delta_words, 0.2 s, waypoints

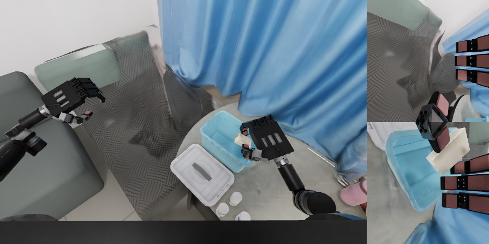R 291 678 426, -85 35 39, 43 4 90, 30, tips -26 92 160, -24 140 167, -39 139 124, -37 158 98. L -441 635 587, 86 51 -10, -21 17 -96, 69, tips -26 -97 158, -16 -169 179, -23 -192 155, -23 -209 125. Base. Camera 917, 1 79 62, 100 -1 0

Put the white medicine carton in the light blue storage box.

R left 41 up 9 away 12 ccw 10 tipright 1 close 2t500500500i500501501m500500500r500499499 L right 0 close 1t500500501i500500500m500500500r500500500 B500500500
